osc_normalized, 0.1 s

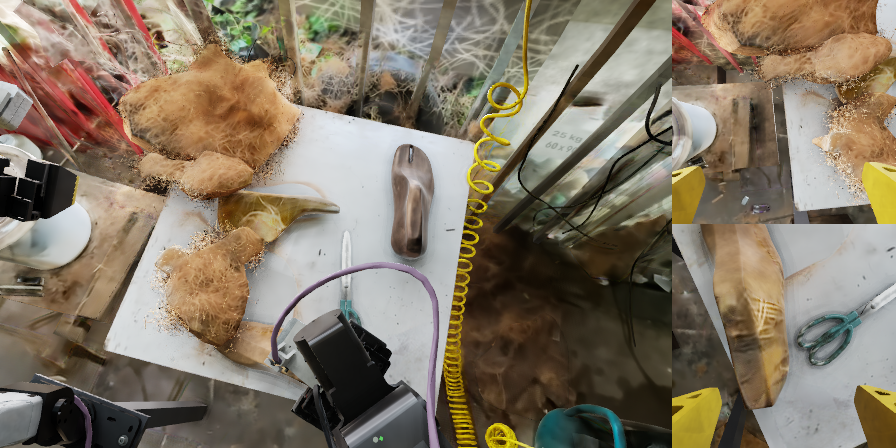R 196 -55 135, 21 30 -93, 96 -27 12, 79. L 282 352 308, 49 0 -87, 0 -100 0, 94. Camera 158 -73 762, 36 12 -93, 31 -95 0

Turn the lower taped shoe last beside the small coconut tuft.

[-0.005, 0.021, -0.015, -0.005, -0.001, 0.020, -0.66, 0.000, 0.000, 0.000, 0.000, 0.000, 0.000, -1.00]
